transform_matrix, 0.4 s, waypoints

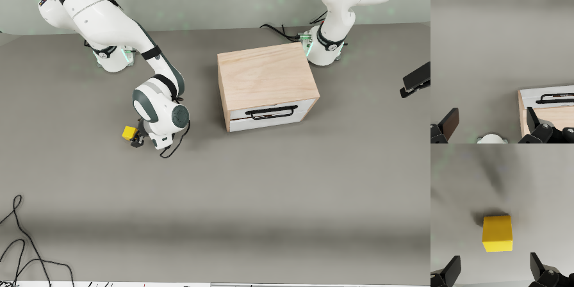R 435 -334 88, -18 -69 -71, 97 -26 0, 88. L 525 478 486, -8 2 -100, 5 -100 -3, 89. Camera 797 34 930, -34 -4 -94, 0 100 -4
right matrix: 0.184 0.966 -0.180 0.435 0.681 -0.257 -0.686 -0.334 -0.709 0.004 -0.705 0.088; gripper: 0.088
left matrix: 0.996 0.051 -0.076 0.525 0.053 -0.998 0.023 0.478 -0.075 -0.027 -0.997 0.486; gripper: 0.089

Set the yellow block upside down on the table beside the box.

right matrix: 0.177 0.968 -0.176 0.428 0.685 -0.249 -0.685 -0.365 -0.707 0.001 -0.707 0.042; gripper: 0.089
left matrix: 0.996 0.051 -0.076 0.524 0.053 -0.998 0.023 0.478 -0.075 -0.027 -0.997 0.486
